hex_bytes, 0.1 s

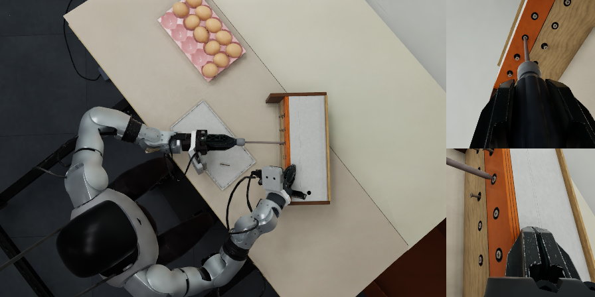R 183 1091 -11, 47 49 73, 81 -58 -13, 0. L 20 1122 58, 100 -1 -1, 1 92 -39, 26. Camera 1221, 0 100 4, 100 0 0

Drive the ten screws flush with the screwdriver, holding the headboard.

80A7FE7FD804802806FFF7FA7FF8017F2806917FFF
